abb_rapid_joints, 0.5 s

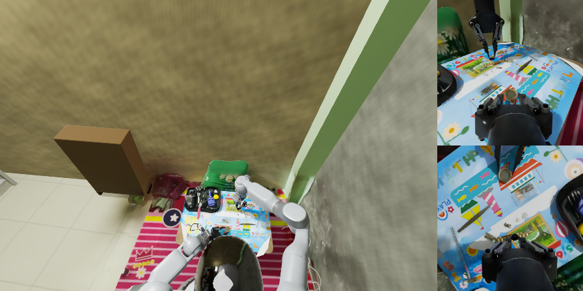R joints 30 73 -83 60 3 14 -68, 586 -89 35, 0 -1 -100, 54 84 -1, 16. L joints 61 -59 3 -108 -18 31 12, 441 -18 12, 56 -62 -54, -75 -67 -1, 33. Camera -43 26 1274, 70 4 -71, 9 -100 3
T_ROB_R: MoveAbsJ [29.7,73.5,-83.2,59.6,3.0,13.9,-68.3], vmax, fine, tool0;
T_ROB_R: g_MoveTo 16.0;
T_ROB_L: MoveAbsJ [60.9,-58.9,3.1,-108.1,-17.6,31.4,12.1], vmax, fine, tool0;
T_ROB_L: g_MoveTo 32.8;

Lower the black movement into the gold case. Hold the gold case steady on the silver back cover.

T_ROB_R: MoveAbsJ [31.3,69.8,-82.9,76.1,3.8,-1.6,-68.5], vmax, fine, tool0;
T_ROB_R: g_MoveTo 9.0;
T_ROB_L: MoveAbsJ [59.7,-57.3,5.0,-108.1,-20.1,30.8,10.1], vmax, fine, tool0;
T_ROB_L: g_MoveTo 27.5;
